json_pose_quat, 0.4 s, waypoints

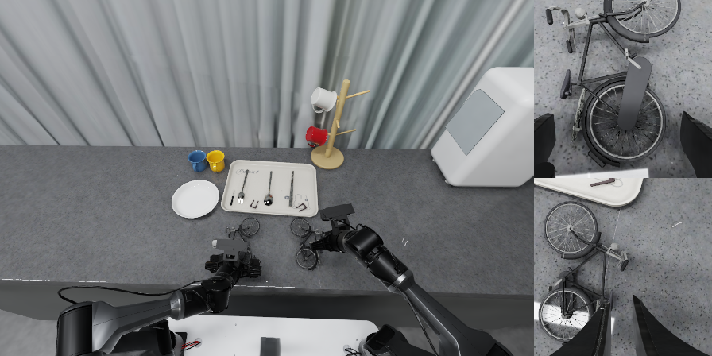R 260 -181 125, 51 8 -85, 22 -98 4, 14. L 225 104 39, 67 -8 -74, -10 -99 1, 97. Camera -82 6 804, 65 1 -76, 1 -100 0
{"right": {"position": [0.260, -0.181, 0.125], "rotation": [0.008, -0.957, -0.111, -0.269], "gripper": 0.014}, "left": {"position": [0.225, 0.104, 0.039], "rotation": [0.024, 0.932, -0.045, 0.358], "gripper": 0.097}}

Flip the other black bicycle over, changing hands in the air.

{"right": {"position": [0.265, -0.141, 0.074], "rotation": [-0.135, -0.948, -0.076, -0.279]}, "left": {"position": [0.218, 0.106, 0.099], "rotation": [0.015, 0.933, -0.050, 0.356], "gripper": 0.098}}
